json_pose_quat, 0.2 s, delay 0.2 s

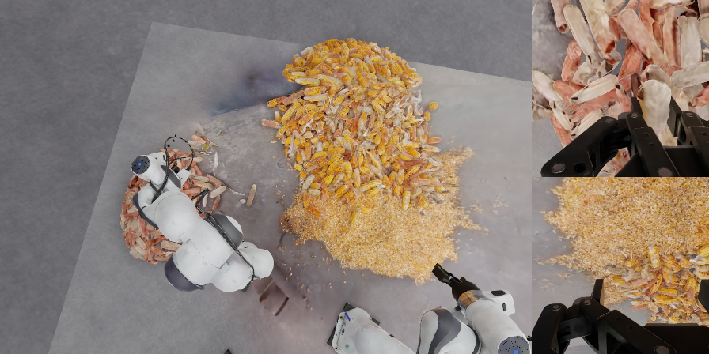R 348 -352 383, 45 0 -89, -1 100 0, 88. L 140 763 141, 4 1 -100, -100 6 -4, 27. Camera 136 268 1374, 19 11 -98, 50 -87 0
{"right": {"position": [0.348, -0.352, 0.383], "rotation": [0.230, -0.003, 0.973, 0.001], "gripper": 0.088}, "left": {"position": [0.140, 0.763, 0.141], "rotation": [0.017, -0.686, 0.727, -0.009], "gripper": 0.027}}

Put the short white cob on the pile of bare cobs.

{"left": {"position": [0.037, 0.856, 0.127], "rotation": [0.001, -0.779, 0.627, 0.002], "gripper": 0.000}}
